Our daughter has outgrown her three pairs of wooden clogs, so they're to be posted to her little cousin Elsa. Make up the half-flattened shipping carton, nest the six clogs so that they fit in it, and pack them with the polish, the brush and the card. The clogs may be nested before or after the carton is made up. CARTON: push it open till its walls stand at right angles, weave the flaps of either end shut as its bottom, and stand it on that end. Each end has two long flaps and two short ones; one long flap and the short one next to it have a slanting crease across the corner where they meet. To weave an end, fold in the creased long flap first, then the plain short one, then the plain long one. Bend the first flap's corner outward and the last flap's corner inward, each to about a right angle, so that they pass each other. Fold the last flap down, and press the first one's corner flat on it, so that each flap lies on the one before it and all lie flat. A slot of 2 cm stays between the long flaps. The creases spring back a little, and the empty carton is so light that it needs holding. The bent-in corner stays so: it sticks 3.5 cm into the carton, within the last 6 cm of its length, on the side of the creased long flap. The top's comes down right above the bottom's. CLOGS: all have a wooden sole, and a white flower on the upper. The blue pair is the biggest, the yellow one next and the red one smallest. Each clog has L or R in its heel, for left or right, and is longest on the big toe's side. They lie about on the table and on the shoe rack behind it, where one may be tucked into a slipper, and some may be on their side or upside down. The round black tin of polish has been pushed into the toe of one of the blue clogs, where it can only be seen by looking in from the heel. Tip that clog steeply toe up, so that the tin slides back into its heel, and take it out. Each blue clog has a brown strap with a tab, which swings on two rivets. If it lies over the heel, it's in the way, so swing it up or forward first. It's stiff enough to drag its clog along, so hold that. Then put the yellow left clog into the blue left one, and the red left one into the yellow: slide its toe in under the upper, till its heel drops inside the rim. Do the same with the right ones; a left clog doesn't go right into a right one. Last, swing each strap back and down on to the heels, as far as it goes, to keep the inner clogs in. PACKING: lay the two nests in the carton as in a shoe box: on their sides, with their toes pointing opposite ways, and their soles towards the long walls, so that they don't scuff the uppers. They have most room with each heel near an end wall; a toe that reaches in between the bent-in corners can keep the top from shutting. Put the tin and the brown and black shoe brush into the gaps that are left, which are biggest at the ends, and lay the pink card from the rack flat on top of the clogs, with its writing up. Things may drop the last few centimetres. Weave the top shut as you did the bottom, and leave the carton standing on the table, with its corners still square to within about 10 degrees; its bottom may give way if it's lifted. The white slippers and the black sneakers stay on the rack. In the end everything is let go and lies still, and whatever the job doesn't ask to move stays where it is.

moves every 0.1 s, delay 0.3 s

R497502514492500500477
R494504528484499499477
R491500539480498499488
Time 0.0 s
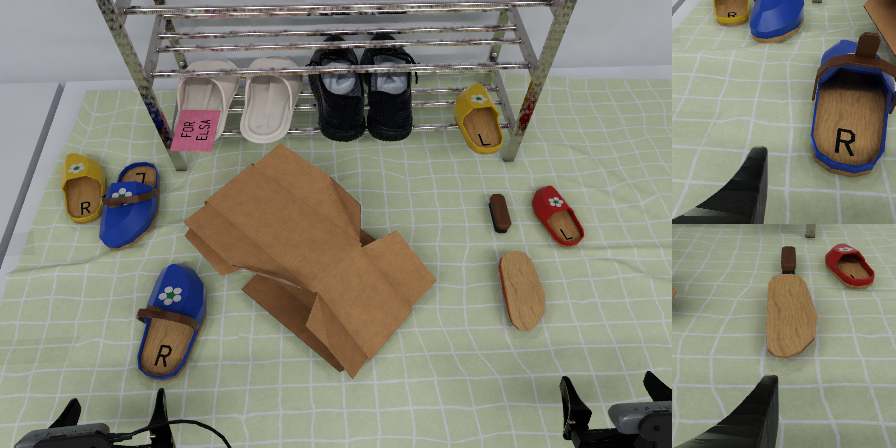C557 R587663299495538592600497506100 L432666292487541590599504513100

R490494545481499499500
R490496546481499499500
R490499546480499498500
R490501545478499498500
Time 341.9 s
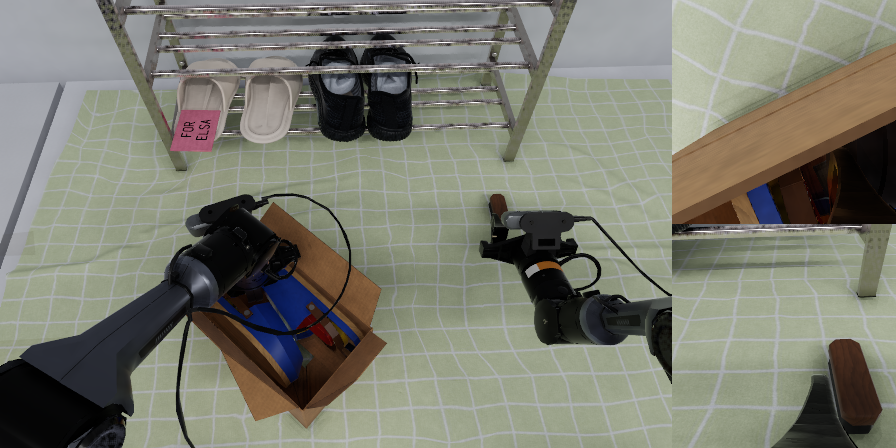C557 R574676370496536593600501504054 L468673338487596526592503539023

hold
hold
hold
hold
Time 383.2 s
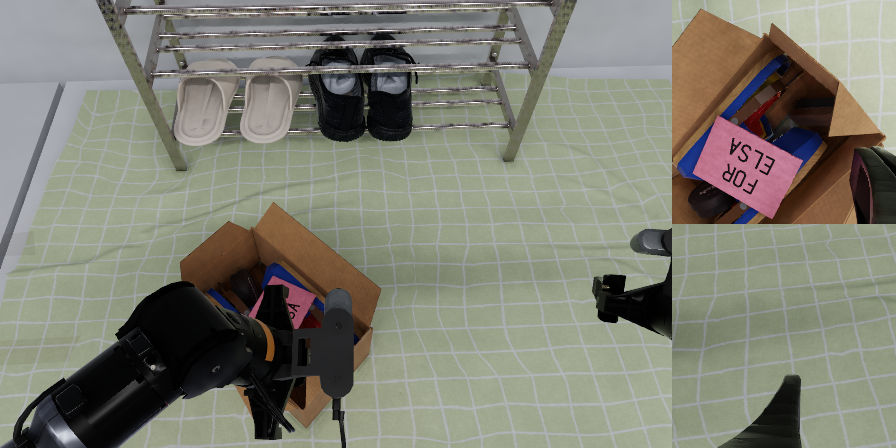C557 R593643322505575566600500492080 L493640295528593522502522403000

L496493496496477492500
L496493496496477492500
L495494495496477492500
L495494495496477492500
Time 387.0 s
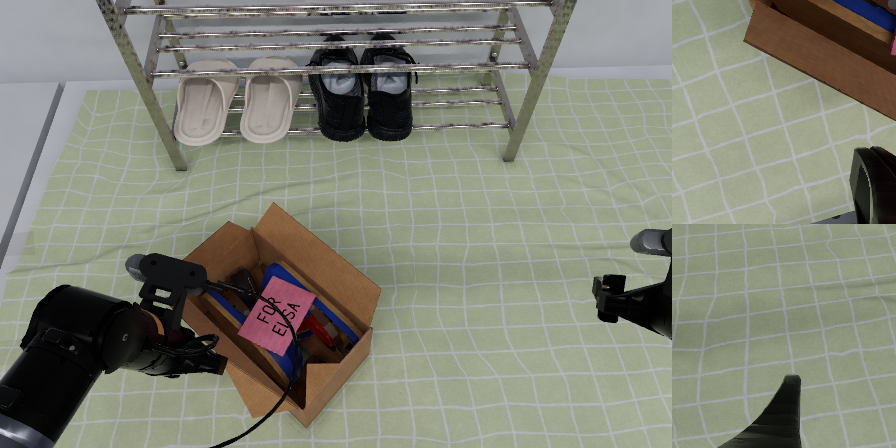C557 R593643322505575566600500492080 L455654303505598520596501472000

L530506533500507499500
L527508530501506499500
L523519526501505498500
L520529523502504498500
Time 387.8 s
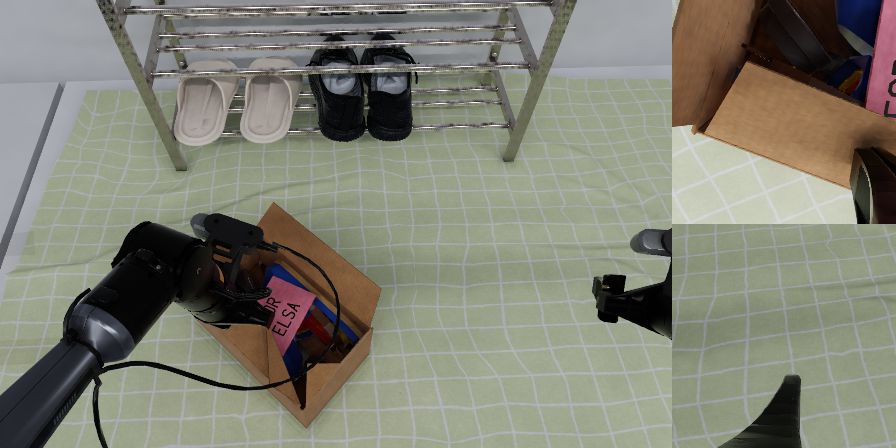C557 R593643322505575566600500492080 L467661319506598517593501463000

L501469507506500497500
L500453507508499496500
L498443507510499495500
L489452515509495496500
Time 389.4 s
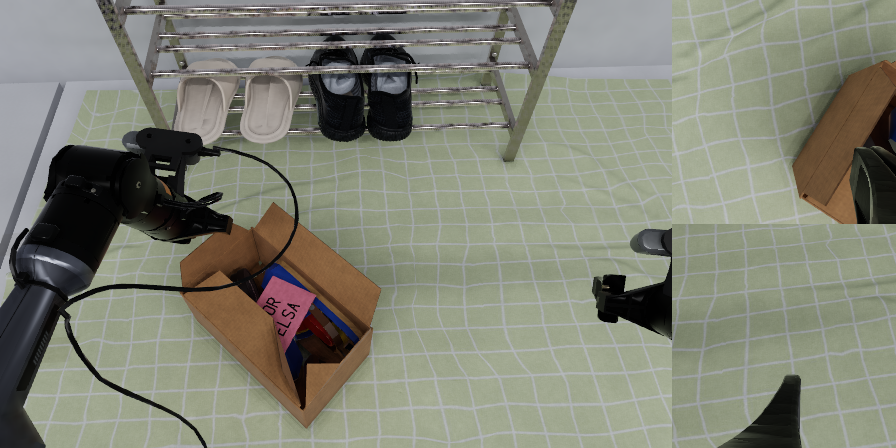C557 R593643322505575566600500492080 L453642342505593535599501484000

L513525490492504501500
L522523481492507501500
L529523475493510501500
L526517478495509500500
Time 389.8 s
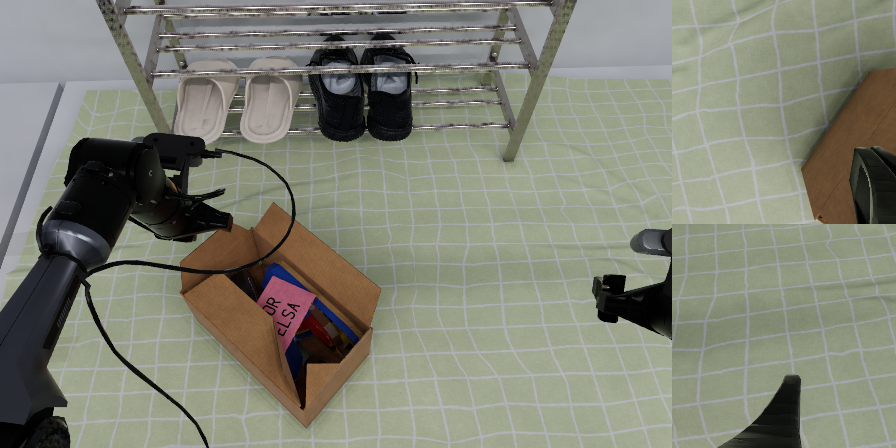C557 R593643322505575566600500492080 L452650344503596527599501486000

L521523484497507500500
L517530489500506499500
L514530492500504499500
L509519497
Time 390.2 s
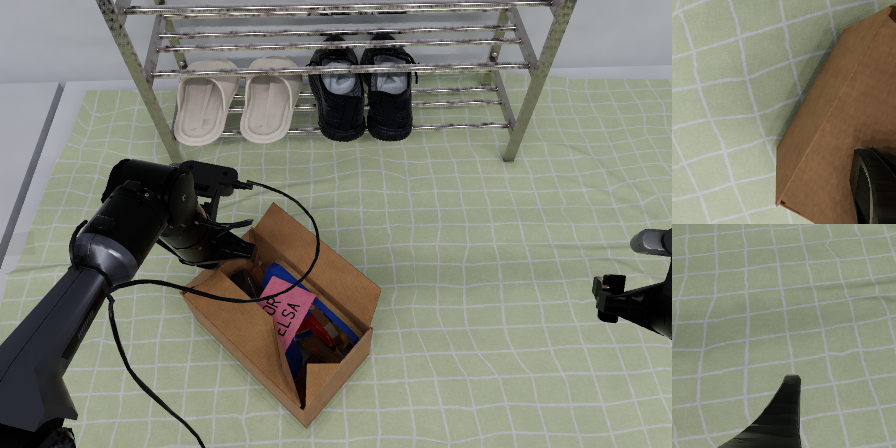C557 R593643322505575566600500492080 L460657337504598519597501477000

L505508499
L506486500502502498500
L509469500504502498500
L515456502507504497500
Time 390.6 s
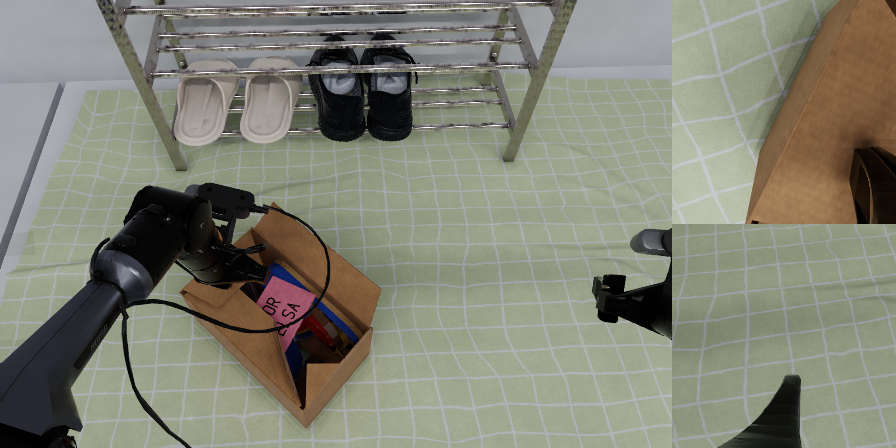C557 R593643322505575566600500492080 L463664334504598518596501473000

L520450505508505496500
L527461512508506496500
L534473517507507496500
L531485516505506497500
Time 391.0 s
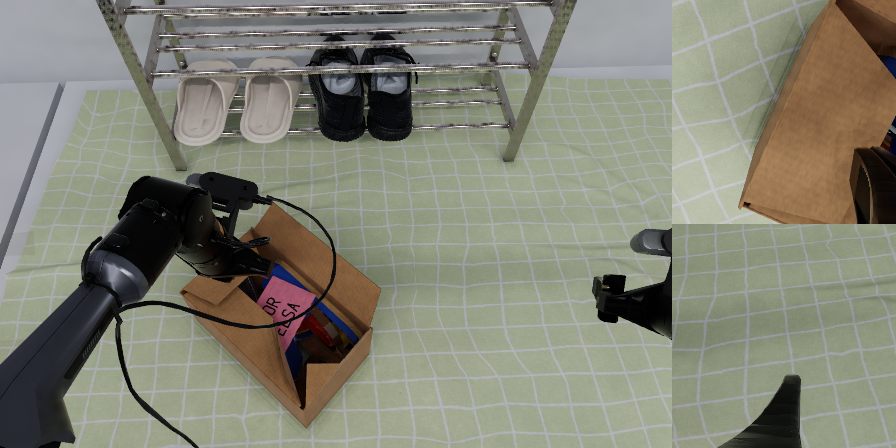C557 R593643322505575566600500492080 L466655334506597523595501470000

L533492517504506497500
L535493519504506497500
L531493518503505497500
L533494520504505497500
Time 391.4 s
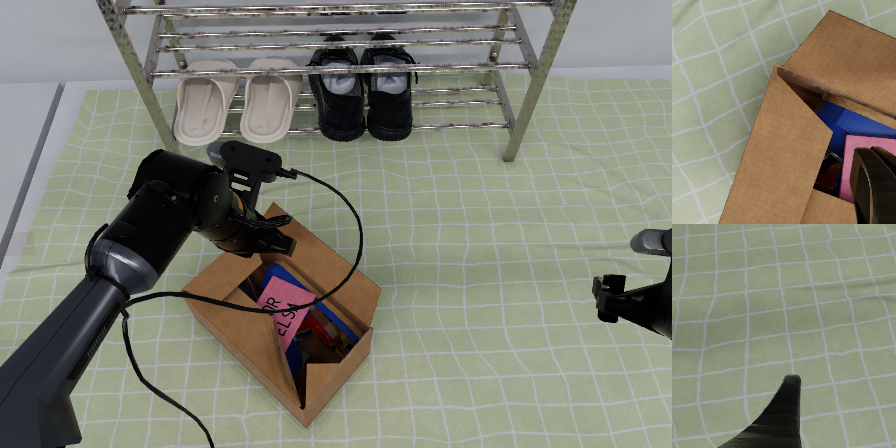C557 R593643322505575566600500492080 L475646339512595530593501463000

L535496523503506497500
L531498520502505498500
L528509520500504499500
L527520521497504501500
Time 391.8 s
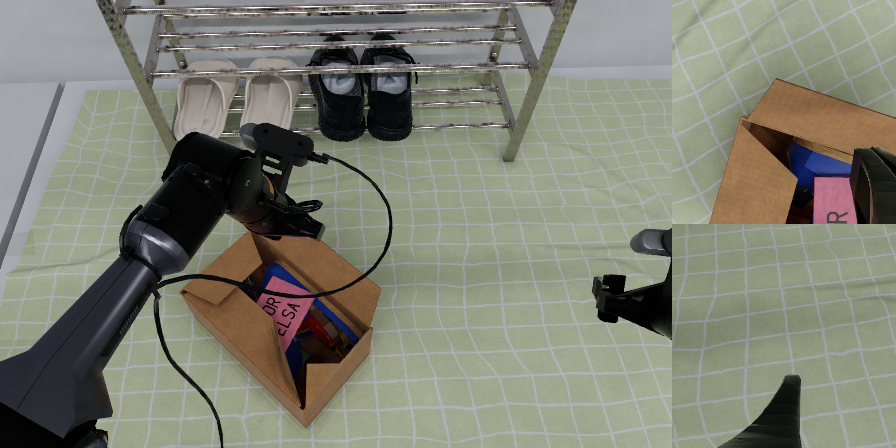C557 R593643322505575566600500492080 L485643345516593534590500457000

L520519516497503501500
L513528511495502502500
L508535506494501503500
L506533506494501503500
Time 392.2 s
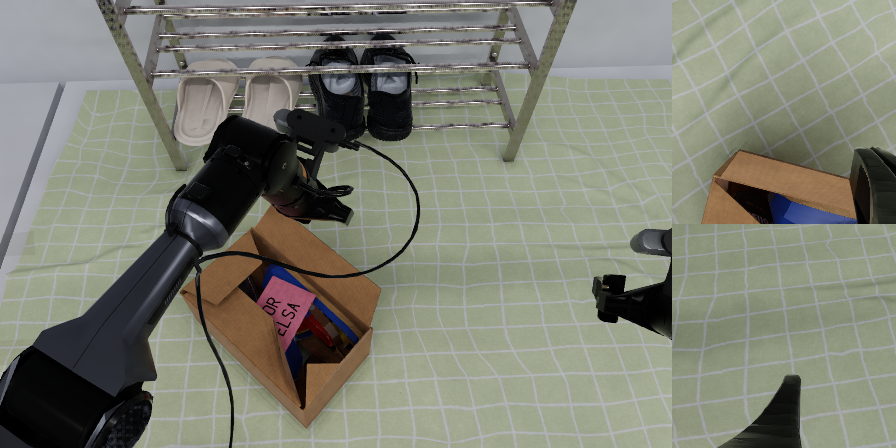C557 R593643322505575566600500492080 L494646352517593534589500453000

L495521493495500502500
L484507481496499502500
L485499483
L479496479497498501500
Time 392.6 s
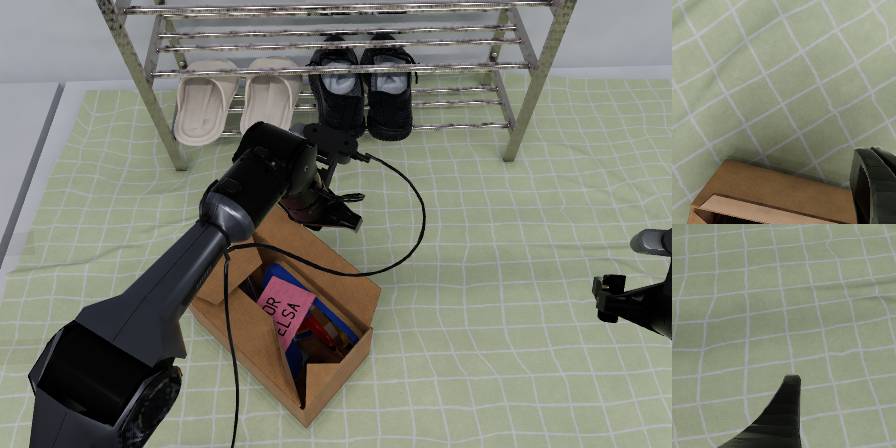C557 R593643322505575566600500492080 L496656353514595527588500453000

L474497474495498502500
L475498474495498502500
L473507474494497502500
L472513473494497502500
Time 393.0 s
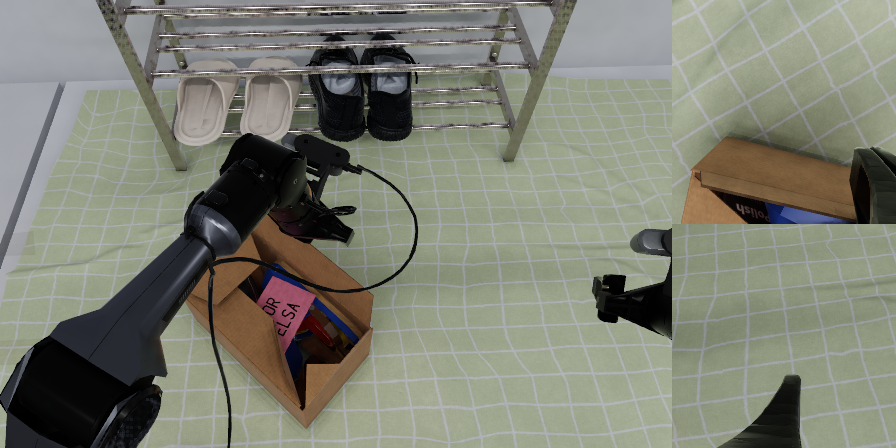C557 R593643322505575566600500492080 L492654347514596526588500453000

L476514478494497502500
L482522485496498501500
L486531489498498500500
L489532492
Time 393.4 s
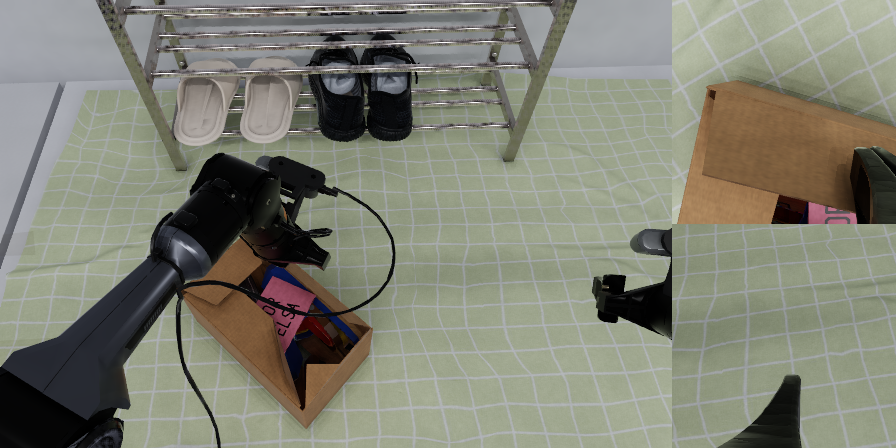C557 R593643322505575566600500492080 L484656337510597520590500455000

L493522496
L495511498
L498485495501500499500
L501462491504501497500
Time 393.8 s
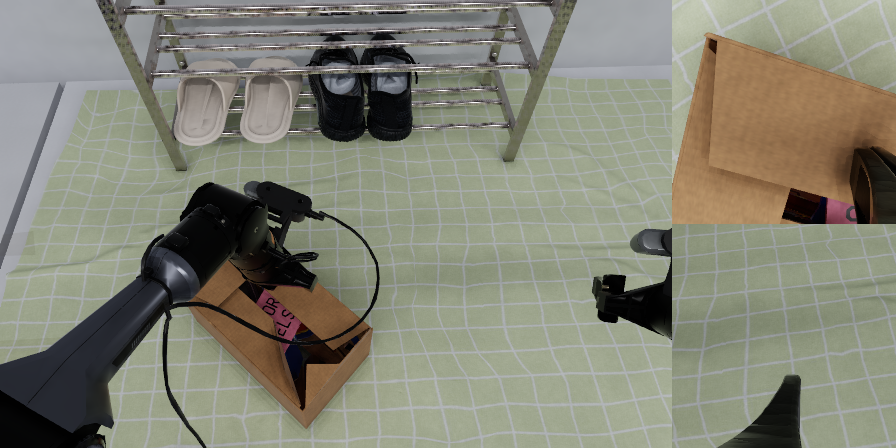C557 R593643322505575566600500492080 L480663334509598519590500457000

L504443489508503495500
L508432491511504493500
L508452495508503495500
L505475497504502497500
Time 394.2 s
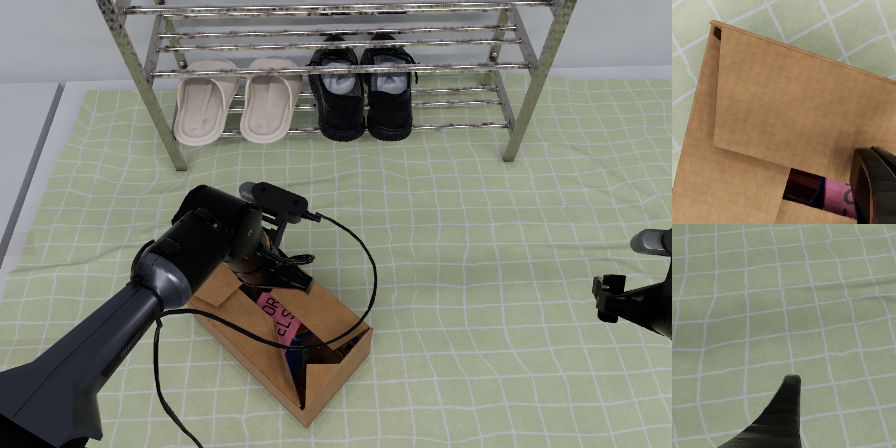C557 R593643322505575566600500492080 L479658332510597521590500457000

L503493499
L502498500
L502498500
L502498500
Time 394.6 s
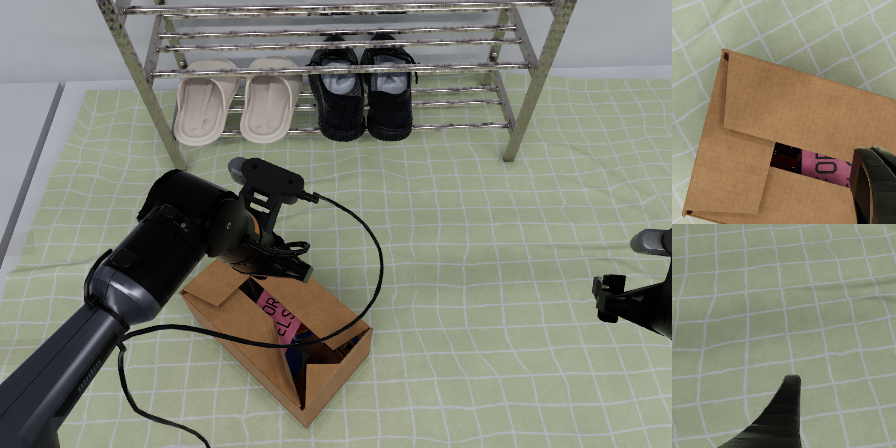C557 R593643322505575566600500492080 L481644330514595529589500455000

L502498500
L502498500
L501498501
L501498501
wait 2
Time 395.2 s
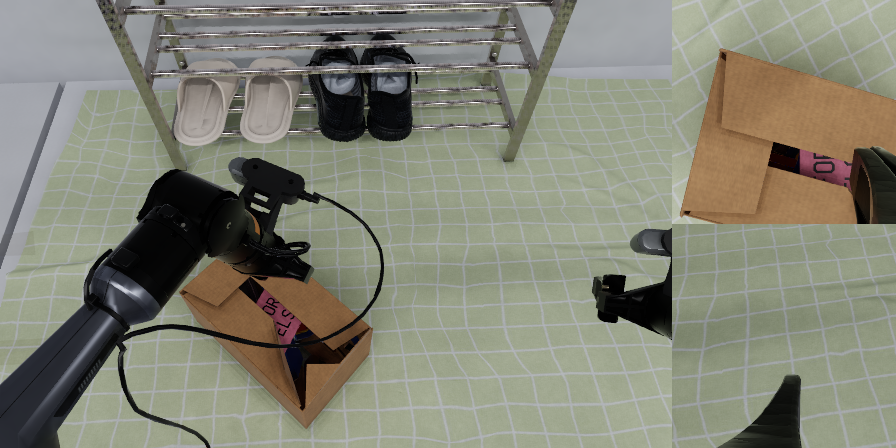C557 R593643322505575566600500492080 L481644330515595529589500455000

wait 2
L509500488500505500500
L519499477500509500500
L520500475499510500500
L522502472499511500500
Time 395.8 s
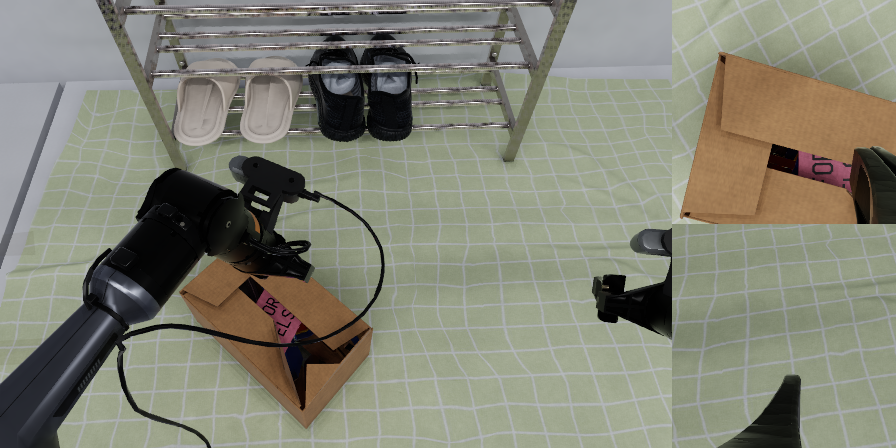C557 R593643322505575566600500492080 L482643330516594529589500454000

L523503469499512501500
L520503473499510501500
L521502472499511501500
L522502469499512501500
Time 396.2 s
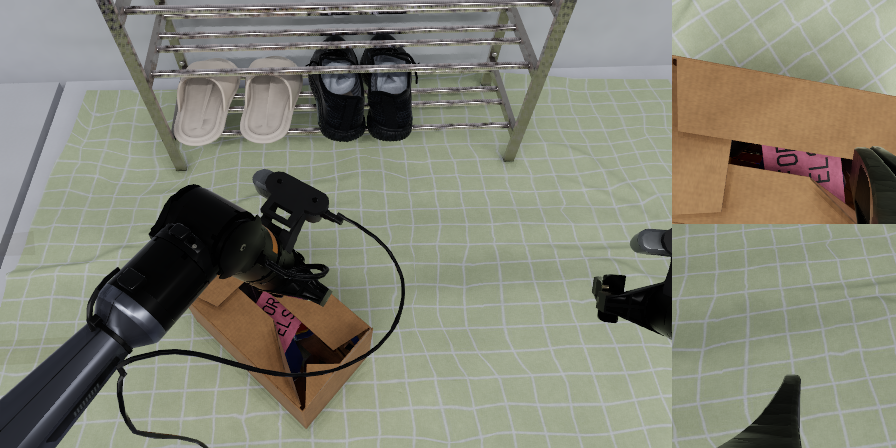C557 R593643322505575566600500492080 L489642323520594528583499444000

L518503473499510501500
L519503472499511501500
L521503470499512501500
L518502473499510501500
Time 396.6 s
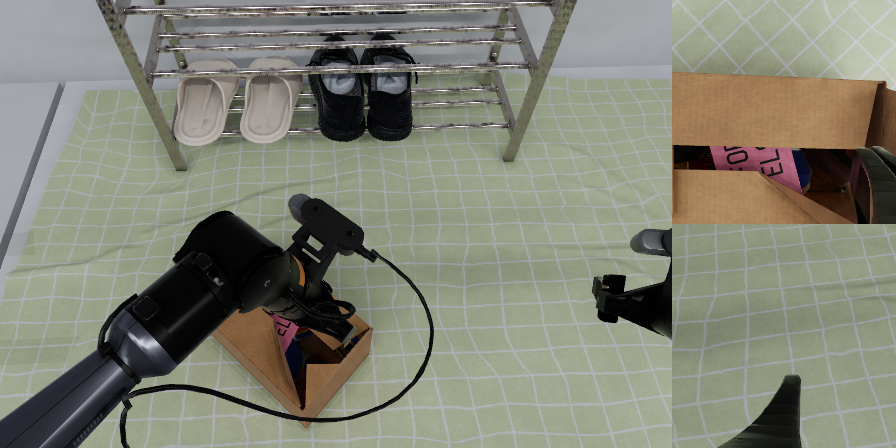C557 R593643322505575566600500492080 L498642312524594524573499432000

L519506472499510501500
L521510470498511502500
L516510477498509502500
L509523489496504506500
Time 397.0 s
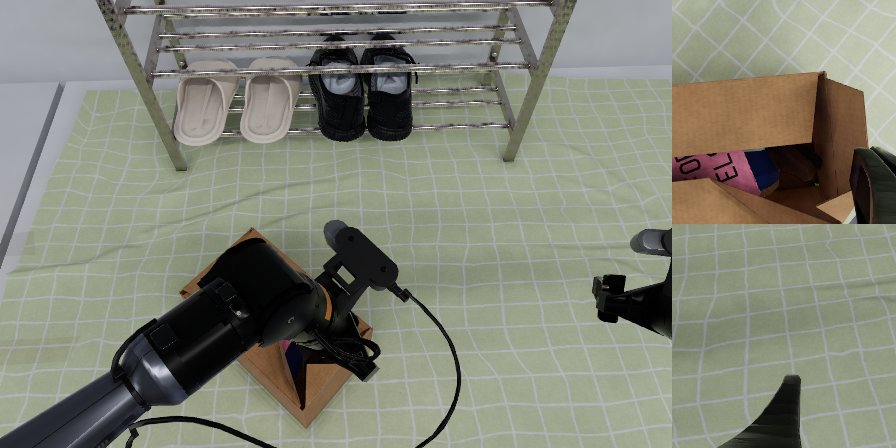C557 R593643322505575566600500492080 L505642304526594521564499423000

L503538497493501510500
L502540499493500510500
L489532510495495508500
L479521520496490506500
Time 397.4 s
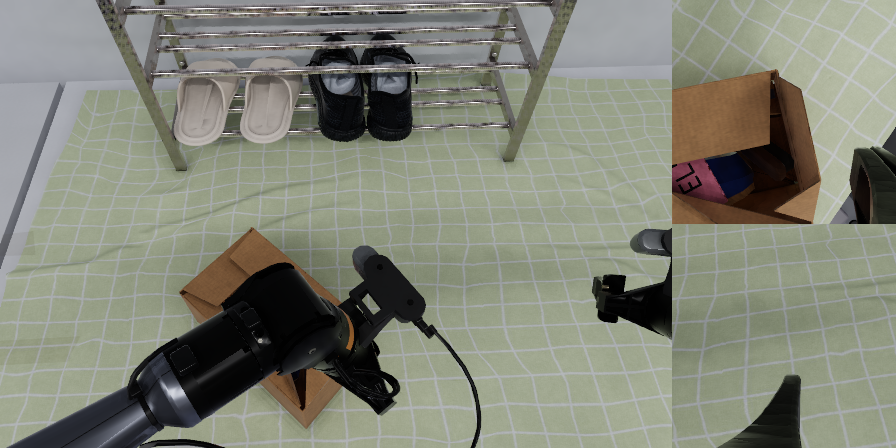C557 R593643322505575566600500492080 L510644299526595517558499419000

L481513520498491503500
L477516523499489502500
L473520524499487502500
L476519522499489502500
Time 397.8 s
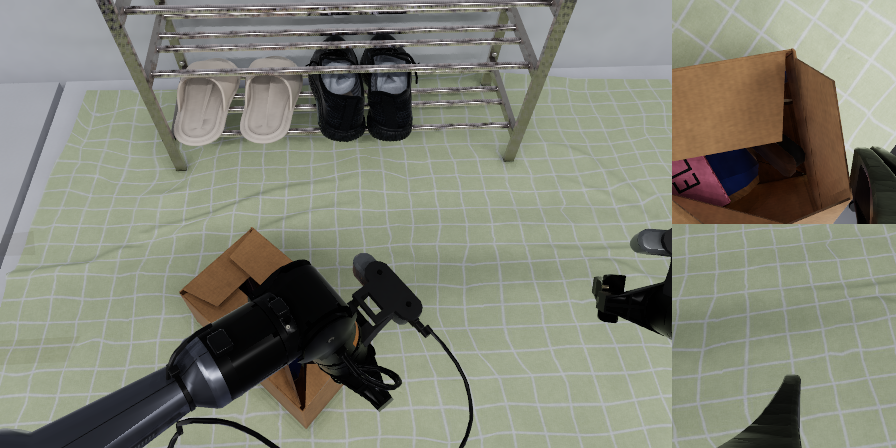C557 R593643322505575566600500492080 L507652301518598512562498421000

L480526518500491501500
L484535516500492501500
L487533513500493501500
L492523508499496501500
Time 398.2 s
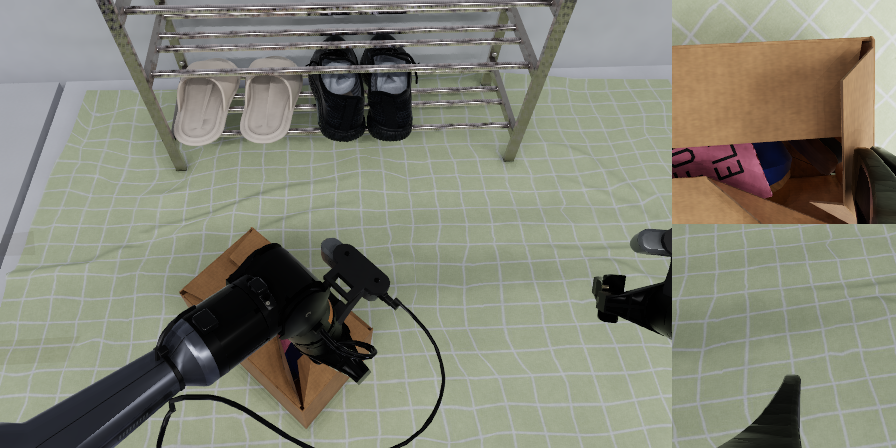C557 R593643322505575566600500492080 L500656307515598513570499429000

L495514505499497501500
L496496504501498500500
L498480505503498499500
L499466505504499497500
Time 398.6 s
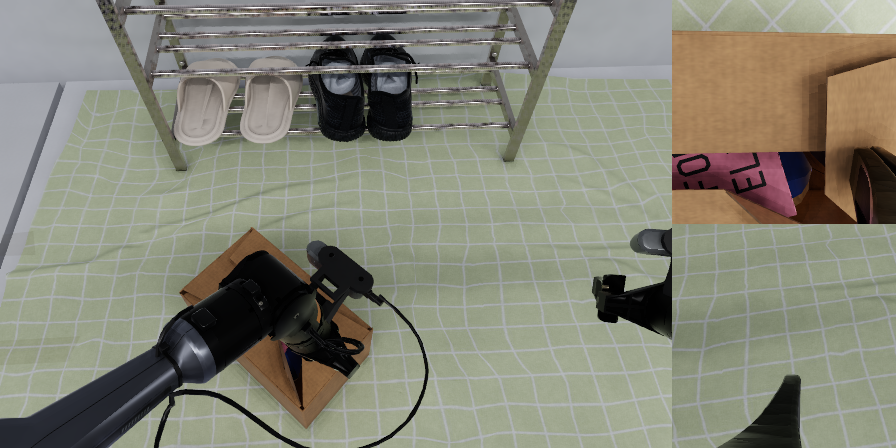C557 R593643322505575566600500492080 L497662310516598515573498432000

L500456505505499496500
L492463495505499496500
L485473486504500497500
L476487476
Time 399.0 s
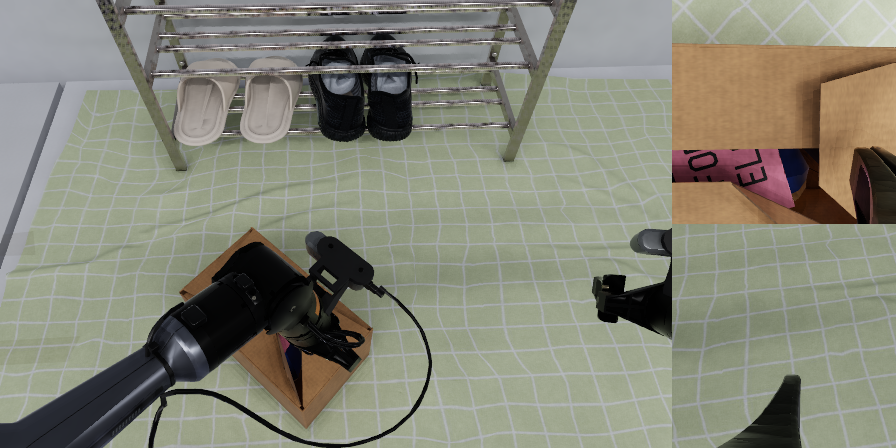C557 R593643322505575566600500492080 L498653311519596518573498432000

L471498469501500500500
L478504477
L478505476500501501500
L476505473
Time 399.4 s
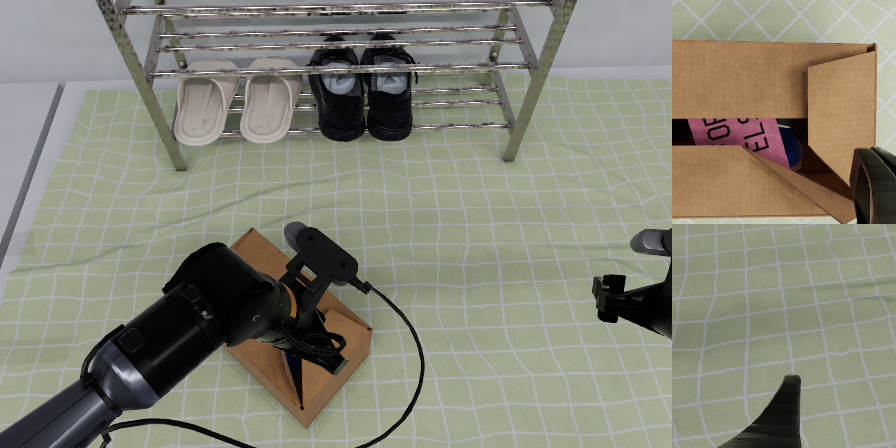C557 R593643322505575566600500492080 L493645306523595522573498432000

L481504478
L482510482
L482516486498499502500
L487528498496497505500
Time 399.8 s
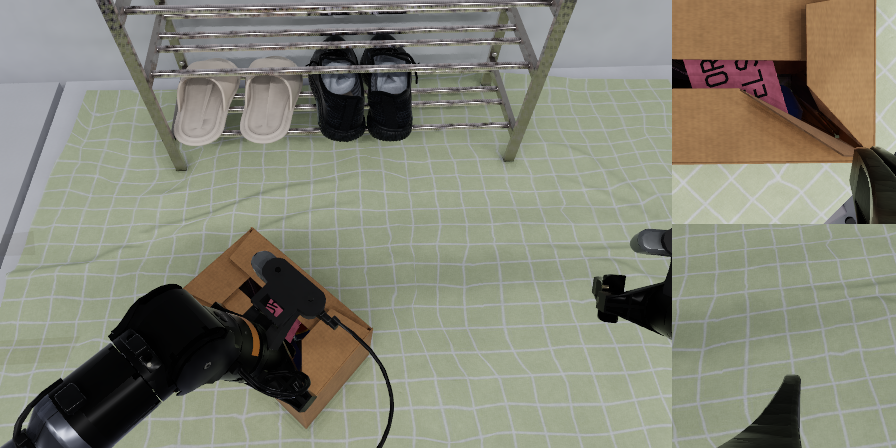C557 R593643322505575566600500492080 L486645298524594523573498432000

L495535512494495507500
L500528515495495505500
L507523518495497505500
L513519520496498505500
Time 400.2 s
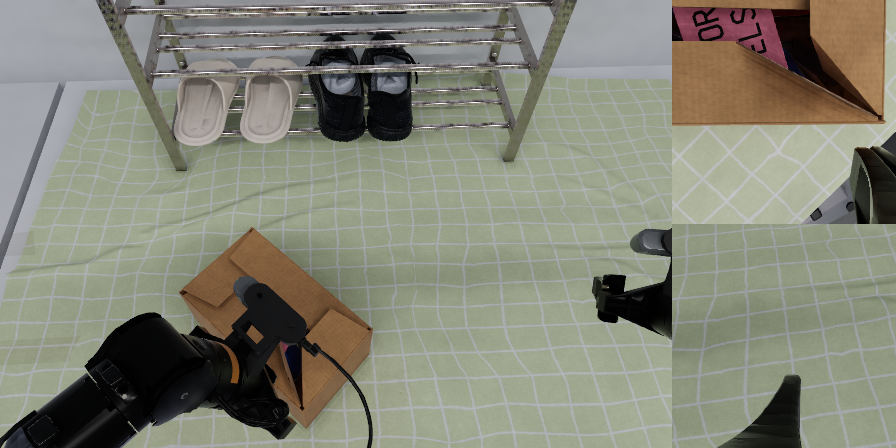C557 R593643322505575566600500492080 L482650293521596520573498432000

L525516521497501504500
L534514521499504502500
L530524517500504501500
L523535513
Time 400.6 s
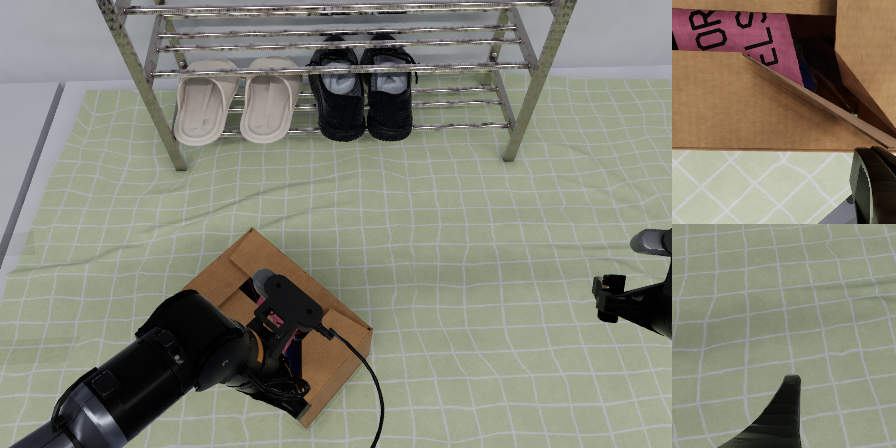C557 R593643322505575566600500492080 L484656298515598514575498434000

L513529508
L506520504
L502512502
L500510501
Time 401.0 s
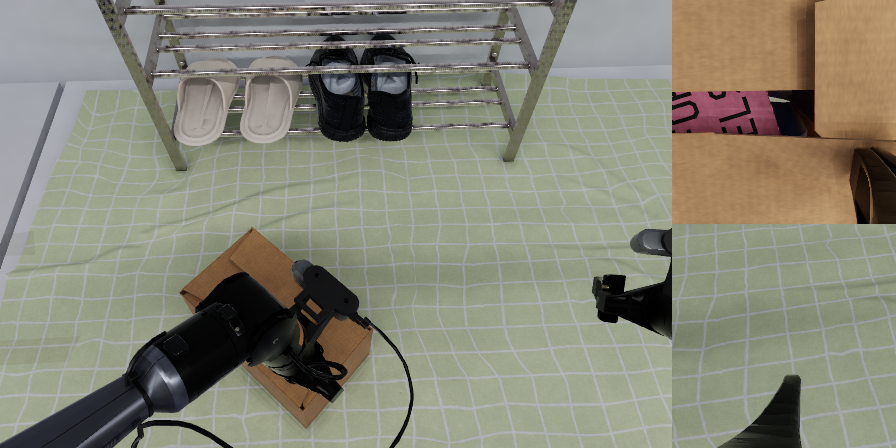C557 R593643322505575566600500492080 L493664303515598513572498431000

L499511500
L491494499500498501500
L483475498501496500500
L477460495502495499500
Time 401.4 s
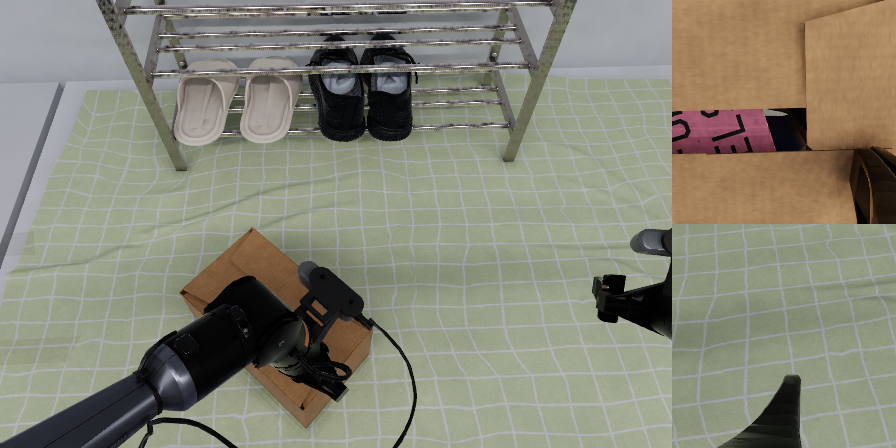C557 R593643322505575566600500492080 L494664304516598514572498430000

L475447494503494498500
L482444485507495494500
L489446476510496491500
L493450468513498489500
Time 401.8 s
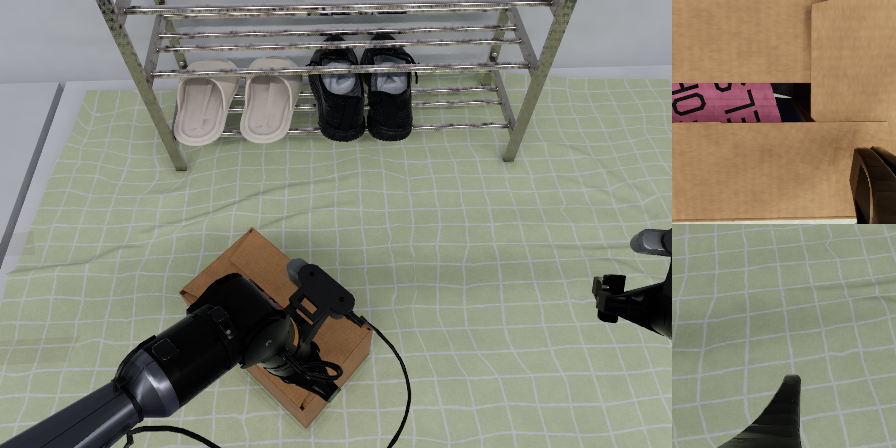C557 R593643322505575566600500492080 L491658302516598515573498432000

L496452464513499489500
L496469475509499493500
L495484488504498497500
L495494497
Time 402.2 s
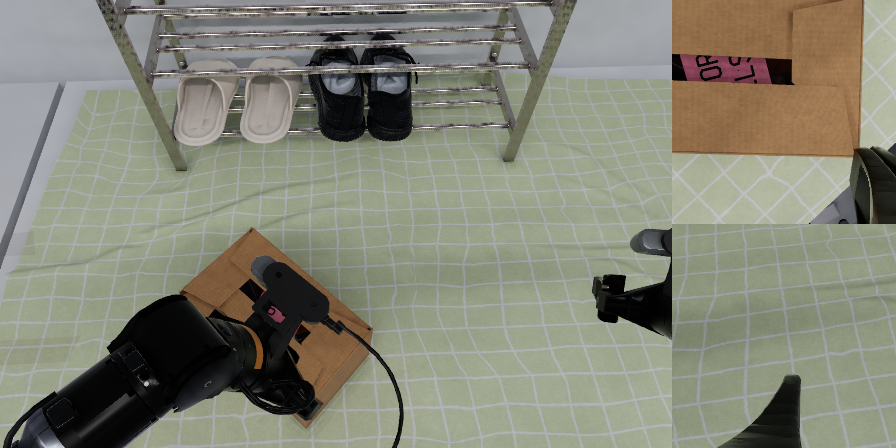C557 R593643322505575566600500492080 L488641295525593527575499434000

L496496499
L496496499
L496496499
L497496499
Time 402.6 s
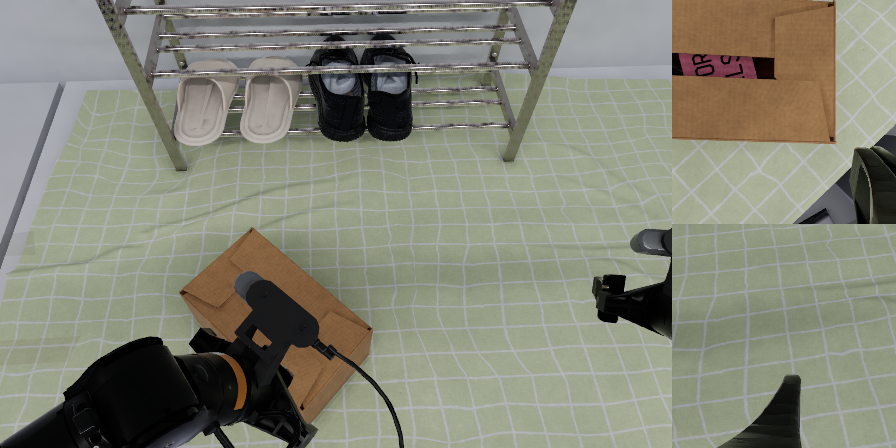C557 R593643322505575566600500492080 L488636291528591531576499435000

L498497500
L499498500
hold
hold
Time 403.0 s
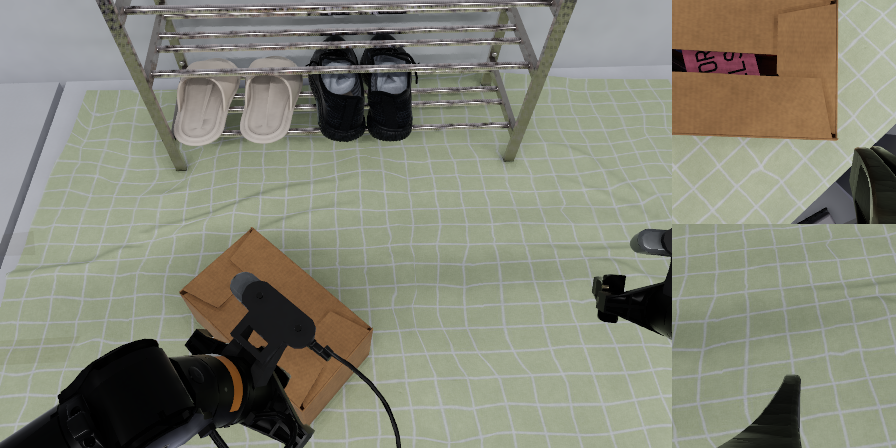C557 R593643322505575566600500492080 L487635290528591532576500435000

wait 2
L486500503502493499540
L471502506503487499540
L469503506503486500540
L464506507502484501540
L460507507503483501536
